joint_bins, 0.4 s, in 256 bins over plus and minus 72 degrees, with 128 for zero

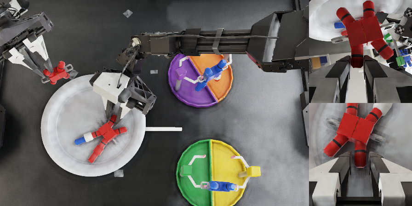R joints -18 46 -14 52 59 -106, 31 101 20, -60 36 -72, 51 86 0, 19. L joints 64 -3 47 -46 77 -26, 115 244 126, -57 -51 -64, 48 -85 24, 13. Camera -160 2 802, 28 0 -96, 0 -100 0

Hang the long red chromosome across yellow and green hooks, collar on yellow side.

128 128 128 128 128 128 0 128 128 128 128 128 127 0
